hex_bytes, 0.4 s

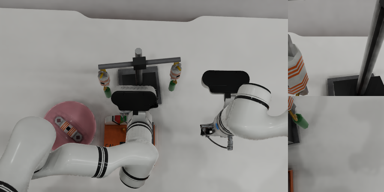R 180 926 201, 0 100 8, 100 0 0, 32. L -7 964 323, 2 71 71, 100 0 -3, 0. Camera 1057, 0 95 31, 100 0 0

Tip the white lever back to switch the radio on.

80080080080080080078F7F98107E37F07FD808FFF
